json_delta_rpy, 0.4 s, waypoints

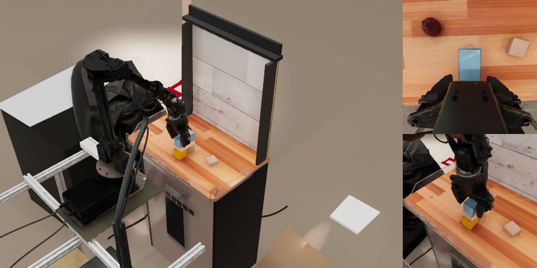R 235 1 72, 19 -1 -98, -5 -100 0, 50. Camera -494 -809 975, 55 54 -63, 70 -71 0

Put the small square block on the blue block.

{"arm": {"position": {"x": 14.5, "y": -27.7, "z": 37.0}, "rotation": {"roll": 0.8, "pitch": 2.9, "yaw": -4.4}}}
